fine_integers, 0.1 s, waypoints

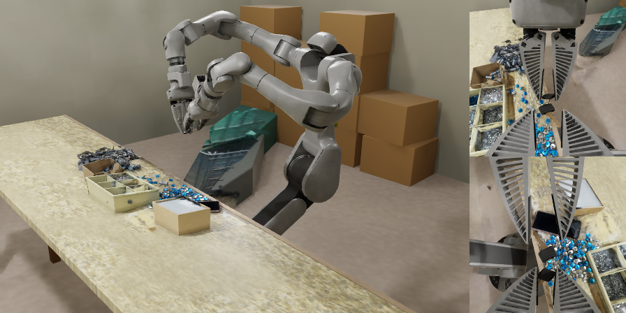R 511 -71 245, -1 37 -93, 100 3 0, 25. L 505 -8 270, 9 -71 -70, -99 -10 -3, 39. Camera 961 1686 797, -32 -88 -34, -94 34 0
51100,-7130,24453,-19816,-20342,-3792,2469,50508,-802,27030,18488,-16893,8074,3873

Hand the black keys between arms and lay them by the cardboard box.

51084,-7066,24476,-19821,-20347,-3804,2034,50813,-1869,25972,18499,-16877,8095,4038
